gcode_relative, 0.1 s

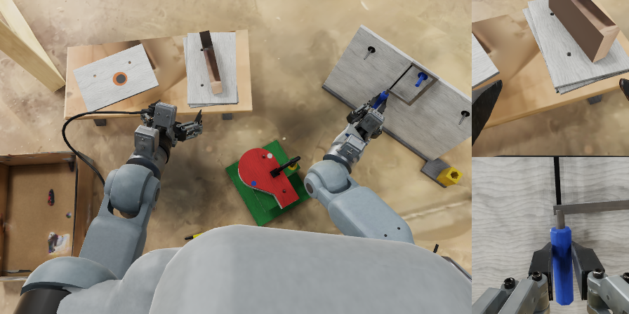R 509 -300 144, 83 -50 -26, -52 -86 -2, 18. L 412 208 215, 79 -13 -60, -14 -99 2, 101. Camera 103 41 1190, 20 2 -98, 11 -99 0

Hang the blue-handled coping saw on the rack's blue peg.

T1 G91 G1 X2.1 Y-1.1 Z-4.1 A0.0 B0.0 C0.0 S0.0
